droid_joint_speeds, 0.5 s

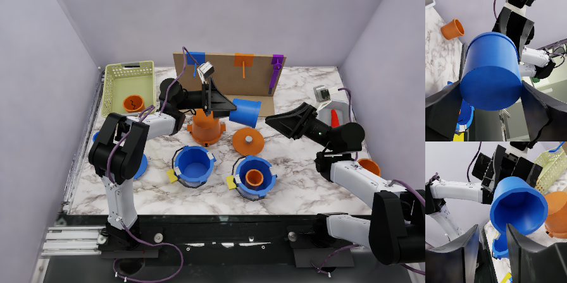R joints 3 71 25 69 -56 64, 280 -133 285, 48 85 22, 69 -22 -69, 35. L joints -23 115 67 66 67 -86, 341 -21 256, -2 -99 11, -35 11 93, 71. Camera -109 44 852, 49 -1 -87, -1 -100 0

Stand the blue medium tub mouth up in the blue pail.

[0.00, 0.01, 0.00, -0.01, 0.01, 0.00, 0.62, 0.00, 0.00, 0.00, 0.00, 0.00, 0.00, 0.66]
